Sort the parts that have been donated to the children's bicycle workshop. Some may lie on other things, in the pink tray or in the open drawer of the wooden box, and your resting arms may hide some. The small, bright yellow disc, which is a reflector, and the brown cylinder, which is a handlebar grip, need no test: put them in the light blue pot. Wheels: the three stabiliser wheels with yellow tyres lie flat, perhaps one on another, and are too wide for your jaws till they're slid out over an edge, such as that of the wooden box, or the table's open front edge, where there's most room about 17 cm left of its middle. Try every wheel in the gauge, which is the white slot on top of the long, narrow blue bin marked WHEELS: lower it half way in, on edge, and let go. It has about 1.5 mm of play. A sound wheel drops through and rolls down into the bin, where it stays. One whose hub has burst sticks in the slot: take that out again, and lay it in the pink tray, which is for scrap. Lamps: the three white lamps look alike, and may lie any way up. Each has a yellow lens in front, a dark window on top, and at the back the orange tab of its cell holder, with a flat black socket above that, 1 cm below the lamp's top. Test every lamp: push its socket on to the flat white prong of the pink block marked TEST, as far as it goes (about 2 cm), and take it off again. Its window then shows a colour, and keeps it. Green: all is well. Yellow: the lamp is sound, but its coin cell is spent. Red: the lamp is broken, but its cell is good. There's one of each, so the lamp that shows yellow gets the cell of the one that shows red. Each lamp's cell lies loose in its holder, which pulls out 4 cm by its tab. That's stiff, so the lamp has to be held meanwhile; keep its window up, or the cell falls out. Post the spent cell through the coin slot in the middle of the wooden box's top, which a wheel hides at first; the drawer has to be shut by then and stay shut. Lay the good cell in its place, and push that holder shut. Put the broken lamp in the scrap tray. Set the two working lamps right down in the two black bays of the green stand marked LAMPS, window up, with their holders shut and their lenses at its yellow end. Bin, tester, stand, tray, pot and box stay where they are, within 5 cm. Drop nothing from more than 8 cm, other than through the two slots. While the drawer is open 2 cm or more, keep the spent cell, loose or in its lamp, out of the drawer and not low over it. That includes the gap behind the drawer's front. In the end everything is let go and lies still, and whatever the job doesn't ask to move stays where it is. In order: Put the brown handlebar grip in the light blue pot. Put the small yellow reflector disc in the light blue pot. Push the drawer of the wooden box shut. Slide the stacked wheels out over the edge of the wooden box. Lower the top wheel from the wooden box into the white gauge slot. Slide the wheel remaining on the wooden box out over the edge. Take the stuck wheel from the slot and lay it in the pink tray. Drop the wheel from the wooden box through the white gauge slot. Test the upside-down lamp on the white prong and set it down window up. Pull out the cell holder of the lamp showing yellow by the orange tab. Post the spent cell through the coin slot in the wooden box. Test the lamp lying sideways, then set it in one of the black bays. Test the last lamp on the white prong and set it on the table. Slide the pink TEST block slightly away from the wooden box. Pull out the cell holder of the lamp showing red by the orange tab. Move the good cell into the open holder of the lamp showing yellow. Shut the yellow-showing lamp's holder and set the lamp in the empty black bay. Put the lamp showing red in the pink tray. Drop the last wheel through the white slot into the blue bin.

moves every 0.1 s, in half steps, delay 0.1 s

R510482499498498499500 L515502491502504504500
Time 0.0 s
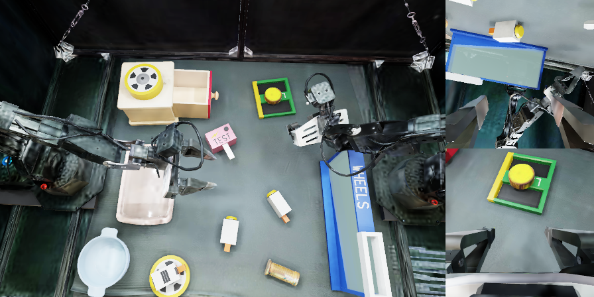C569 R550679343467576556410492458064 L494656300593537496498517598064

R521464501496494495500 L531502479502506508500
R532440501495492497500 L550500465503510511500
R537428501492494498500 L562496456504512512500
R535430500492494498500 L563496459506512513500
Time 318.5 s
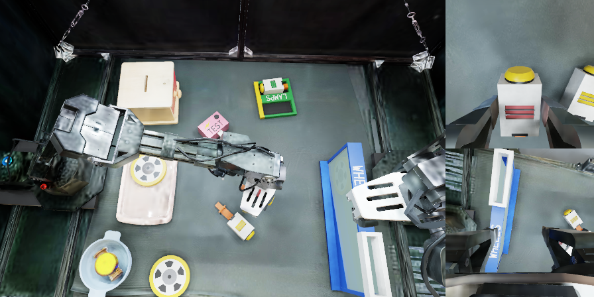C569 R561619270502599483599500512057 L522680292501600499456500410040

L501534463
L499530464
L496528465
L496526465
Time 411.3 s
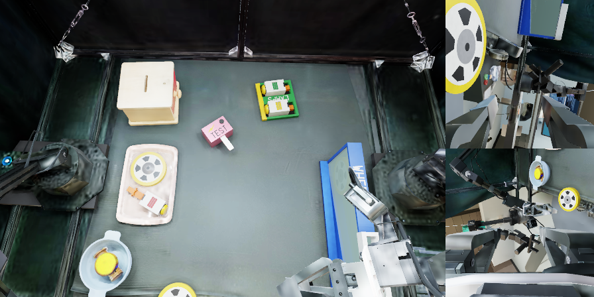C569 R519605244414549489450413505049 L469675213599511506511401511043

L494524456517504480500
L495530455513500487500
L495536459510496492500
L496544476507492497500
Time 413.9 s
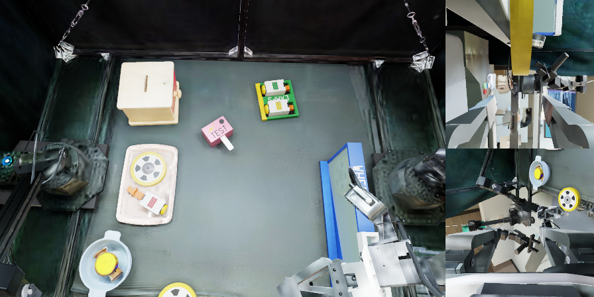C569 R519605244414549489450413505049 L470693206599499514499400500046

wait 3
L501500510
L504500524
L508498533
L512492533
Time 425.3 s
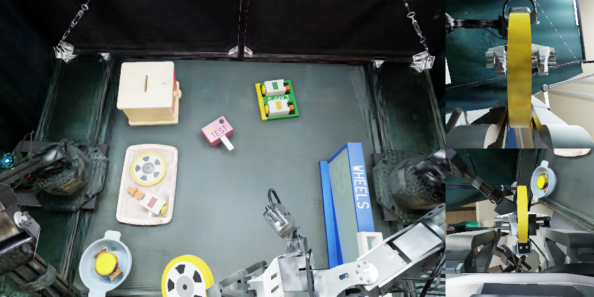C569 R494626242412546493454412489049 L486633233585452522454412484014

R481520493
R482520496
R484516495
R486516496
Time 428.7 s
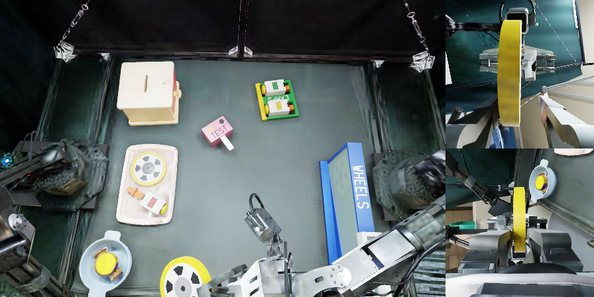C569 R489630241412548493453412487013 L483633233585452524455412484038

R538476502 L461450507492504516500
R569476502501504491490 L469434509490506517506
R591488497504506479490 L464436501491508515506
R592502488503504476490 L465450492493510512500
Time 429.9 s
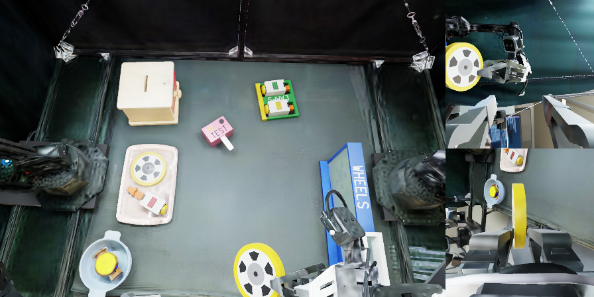C569 R521628245435575510424436488014 L473614237593473526473404496046

R579482501503510476490 L495506492
R581482502504508474490 L495506492
R585484503505510473490 L495506492
R578484503504510474490 L495506492
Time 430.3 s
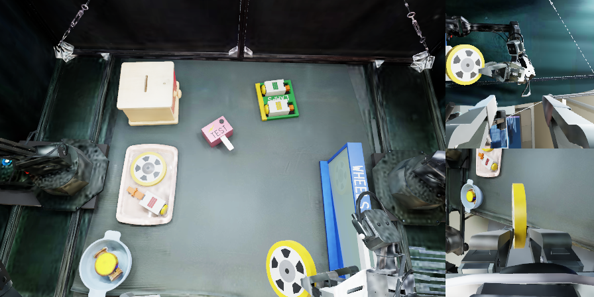C569 R534627246449584517414450491014 L473614237593473526473404497046

R582484501504510474490 L495506492
R585486503505510473490 L495506492
R581488502504510474490 L495506492
R582488503504510474490 L495506492
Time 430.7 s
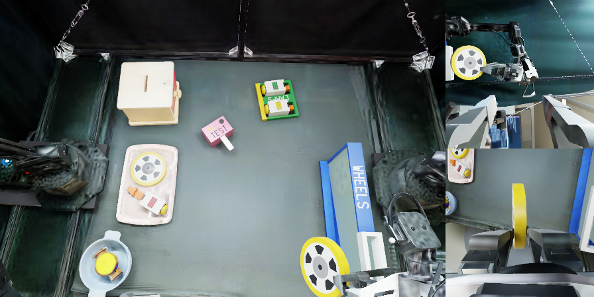C569 R548626247465591523406466494014 L473614237593473526473404497046

R587486504503512472490 L495506492
R580486504504510474490 L495506492
R577488505504510474490 L496506495
R572490504505510477490 L499506497
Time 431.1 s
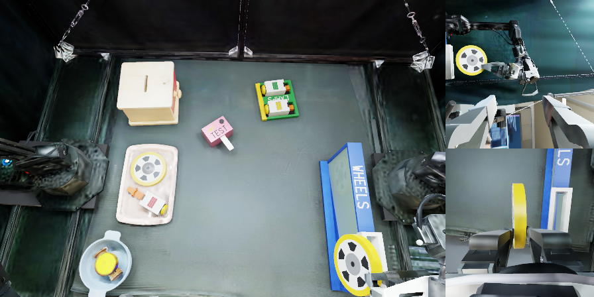C569 R560625247482594528402482499014 L473614237593473525473404497046

R568490504504510479490 L499506497
R556490501503506483490 L501506498
R546498502501506487490 L501506498
R537506501502504489490 L500506500
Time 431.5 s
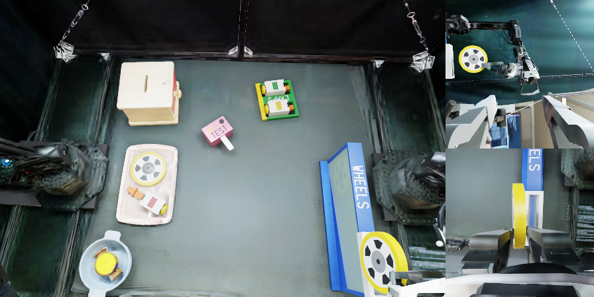C569 R570625248495595531400494503014 L473614236593473525473404497046

R534510502501504491490 L501506498
R532514505504504490490 L500506500
R527512505502504492490 L500504500
R521512504503502495490 L500506500
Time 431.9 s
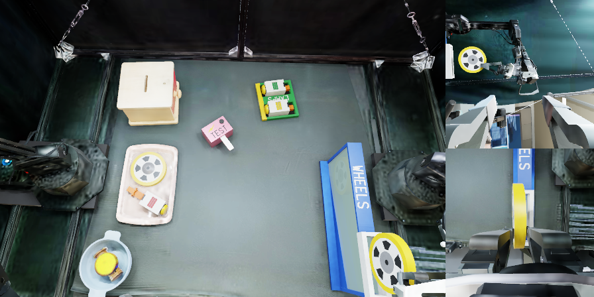C569 R573626248499595531400498504014 L473614236593473525473404496046

R517514506 L501506498
R517516503 L501504498
R515516502 L500504500
R512510503 L500504500
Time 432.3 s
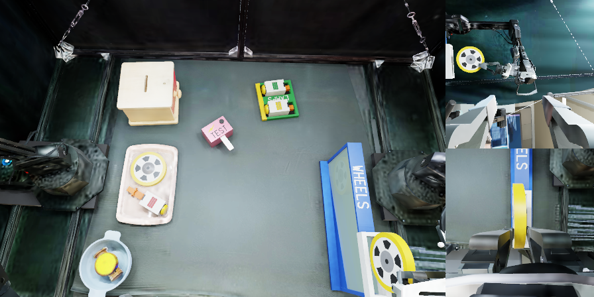C569 R574628248500595532400499505014 L473614236593473525473404496046

R512506503 L500506500
R512504503 L501506498
R514504504 L501504498
R514504504 L501504498
R514502504 L500506500
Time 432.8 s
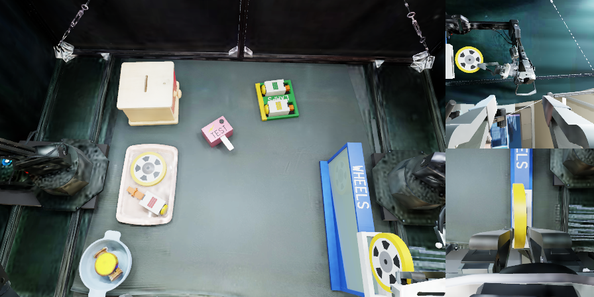C569 R574629248500595532400499504014 L473614236593473525473404496046

R512502503 L500504500
R512502503 L501504498
R512502503 L501506498
R512502503 L500506500
R512502503 L501504498
R511502505 L501506498
R508500502 L500504500
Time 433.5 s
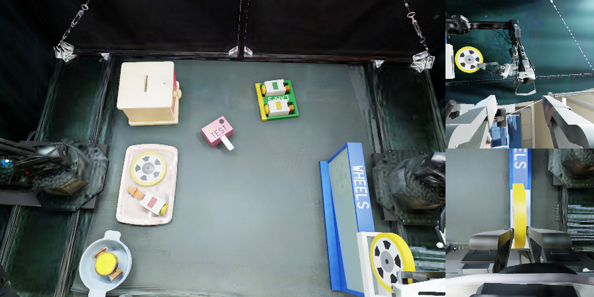C569 R575629248501595532400499505014 L473614236593473525473404496046

R503500502 L501504498
L501504498
L500504500
L500504500
L501504498
L501506498
L500504500
L501504498
L501506498
L500506500
L500504500
L501504498
R498504499499502495490 L500504500
R497510498499502490490 L500504500
R496510500501502491490 L501506498
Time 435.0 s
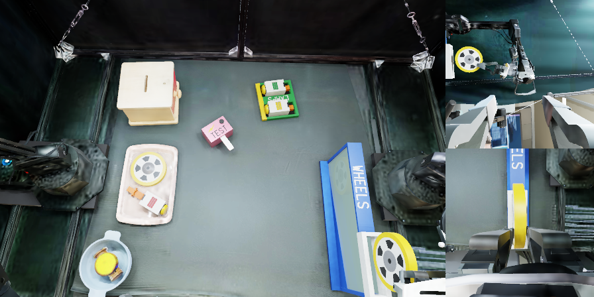C569 R576630248503595532400501505014 L473614236593473525473404496046

R494514499501502494490 L501504498
R494516499500500493490 L500504500
R495516497501500494490 L500504500
R494520499 L501506498
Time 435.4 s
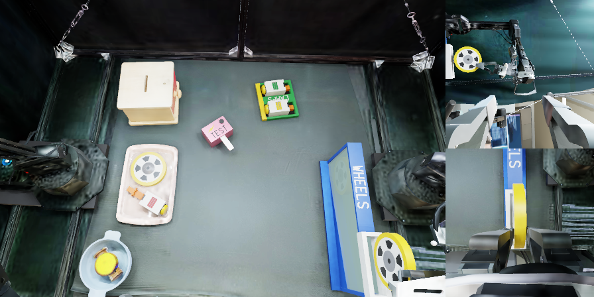C569 R576631248506595531400505506014 L473614236593473525473404496046

R494522499 L501504498
R496522500 L501504498
R496522500 L500504500
R496524500 L500504500
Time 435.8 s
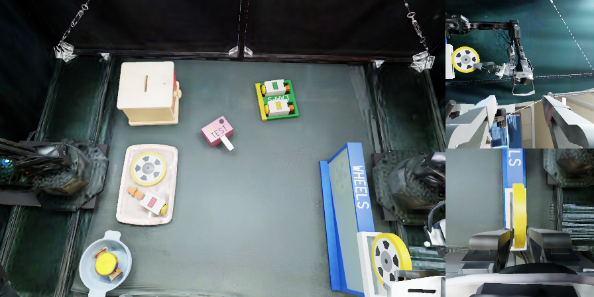C569 R576633248507595532400505506014 L473614236593473525473404496046

R496524500 L501506498
R497524501 L501506498
R496524500 L501504498
R496522500 L501504498
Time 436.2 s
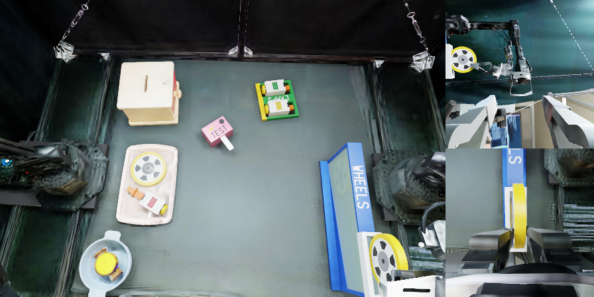C569 R576636248507595532400506505014 L473614236593473525473404496046

R496522500 L500504500
R497524501 L500504500
R497524501 L501506498
R496524500 L501504498
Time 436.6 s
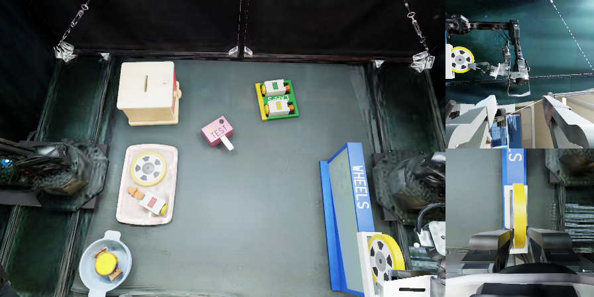C569 R576638248507595532400506505014 L473614236593473525473404496046

R496524500 L500504500
R496524500 L500504500
R497522501 L501506498
R497522501 L501506498
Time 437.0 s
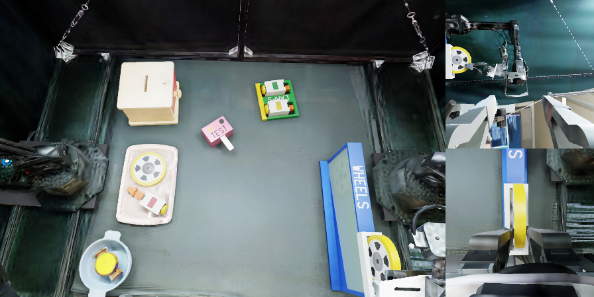C569 R576641248507595532400505505014 L473614236593473525473404496046

R497522501 L501504498
R497518501 L500504500
R497514501 L500504500
R496510502 L501504498
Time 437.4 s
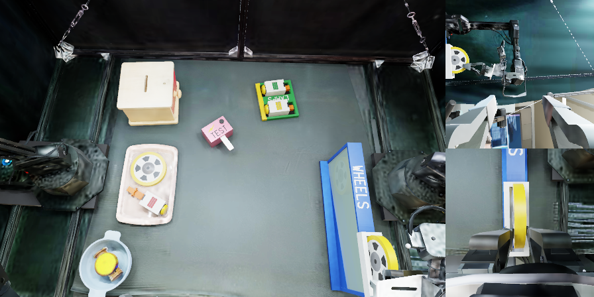C569 R576642248507595531400505506014 L473614236593473525473404496046

R497510501 L501506498
R496510502502502497523 L500504500
R496510502502502497523 L500504500
R496510502502502497518 L501506498
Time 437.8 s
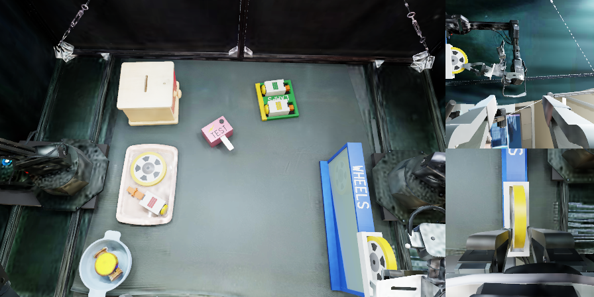C569 R575643248507595531400505506025 L473614236593473525473404496046

R497510501 L501506498
R497510501 L500504500
R497510501 L500504500
R497510501 L501506498
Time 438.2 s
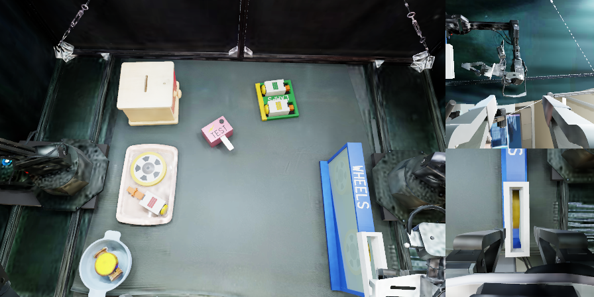C569 R575643248507595531400506506035 L473614236593473525473404496046

R497510501 L501506498
R497510501 L500504500
R497506501 L500504500
R499504502 L501506498
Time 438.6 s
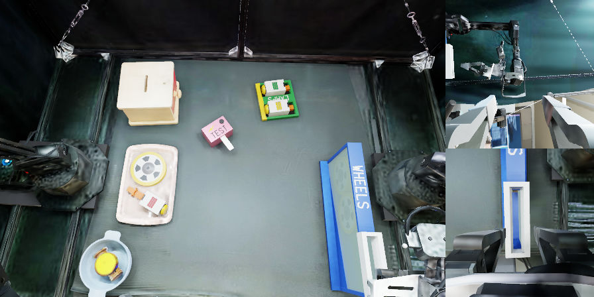C569 R575643248508594532400506507035 L473614236593473525473404496046

L501506498
L500504500
L500504500
L501506498
L501506498
L500504500
L500504500
L501506498
L501506498
L500504500
L500504500
L501506498
L501506498
L500504500
L500504500
L501506498
L501506498
L500504500
L500504500
L501506498
L501506498
R501482498 L500504500
R500464500 L501504498
R498436496496500502500 L501506498
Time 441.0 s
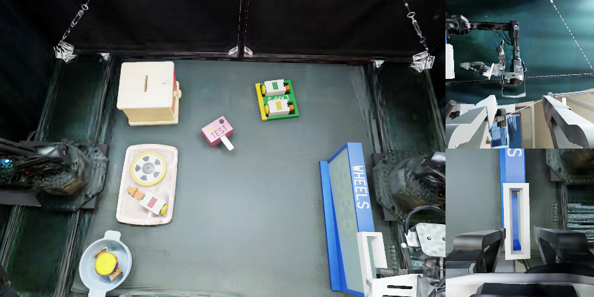C569 R575643248509594533401507507035 L473614236593473525473404496046

R497418493492498505500 L500504500
R498408492486498508513 L500504500
R497404493481500512513 L501506498
R500412493481500512513 L501506498
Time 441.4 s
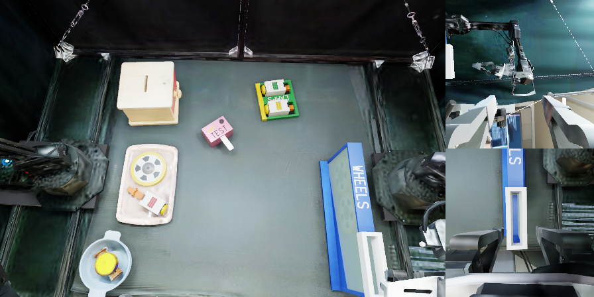C569 R575631248508595530400506506043 L473614236593473525473404496046

R500424496482500510507 L501504498
R500442496485500509507 L501504498
R499456497489500507500 L500504500
R498470499492500505500 L500504500
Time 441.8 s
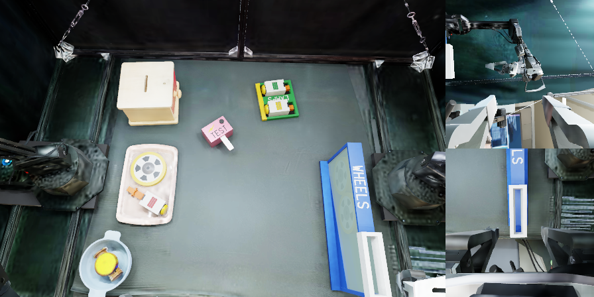C569 R575621247503597522400502506055 L473614236593473525473404496046

R500480500493500503500 L501506498
R499484502495500504500 L501504498
R499486502495500504500 L500504500
R499486502495500504500 L500504500
R499486502495500504500 L501506498
R499488502 L501506498
R500488500 L500504500
R500488500 L500504500
R499488502 L501506498
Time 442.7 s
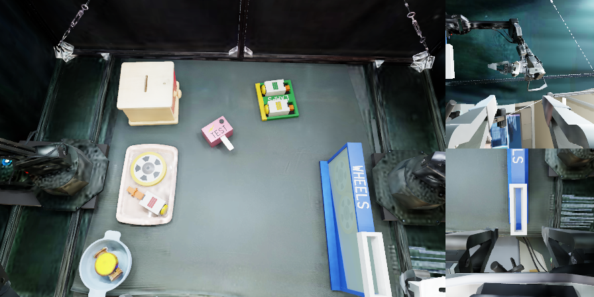C569 R575619246503598521400501506056 L473614236593473525473404496046

R499488502 L501506498
R499488502 L500504500
R499488502 L500504500
R499488502 L501506498
R498490499 L501506498
R498494499 L500504500
L500504500
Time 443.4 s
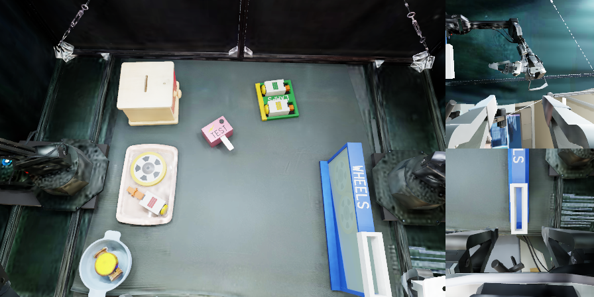C569 R575618246502598520400500505056 L473614237593473525473404496046

L501506498
L501506498
L500504500
L500504500
